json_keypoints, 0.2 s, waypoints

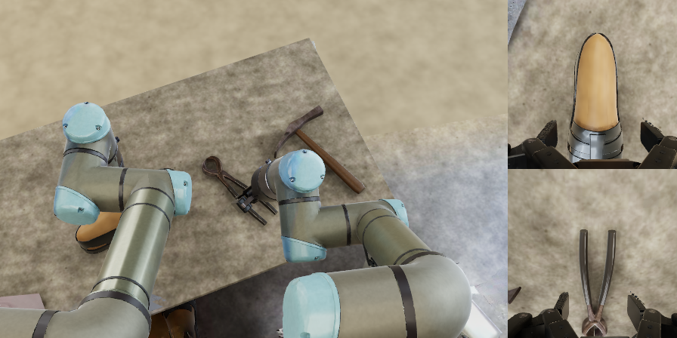R 508 25 67, 30 30 -91, -70 71 0, 66. L 483 302 106, 0 1 -100, 77 64 0, 88. Camera -120 42 1461, 44 -2 -90, -4 -100 0
{"right": {"points": [472.2, -10.7, 176.2, 538.2, -5.7, 67.4, 478.2, 55.3, 67.4]}, "left": {"points": [483.0, 301.4, 226.4, 523.9, 336.8, 106.5, 441.5, 267.6, 106.3]}}

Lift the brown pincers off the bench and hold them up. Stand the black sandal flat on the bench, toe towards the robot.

{"right": {"points": [485.0, 1.1, 139.0, 551.8, 6.5, 30.6, 492.0, 67.8, 30.7]}, "left": {"points": [484.7, 300.9, 186.5, 526.2, 334.7, 66.4, 443.1, 266.4, 66.6]}}
